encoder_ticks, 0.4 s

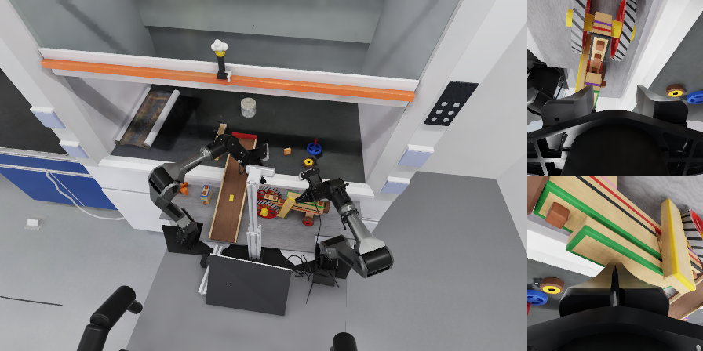R joints 30 52 -43 7 59 -9, 172 -175 112, 36 30 -88, -59 80 3, 0. L joints -38 82 -72 -28 63 48, 205 15 155, 5 -56 -83, 98 18 -7, 53. Camera -461 -101 1108, 57 10 -82, 17 -98 1
2387,2645,1554,2130,2719,1944,0,1617,2984,1231,1731,2761,2590,53

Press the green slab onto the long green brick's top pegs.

2391,2660,1596,2126,2743,1947,0,1617,2984,1231,1731,2761,2590,54
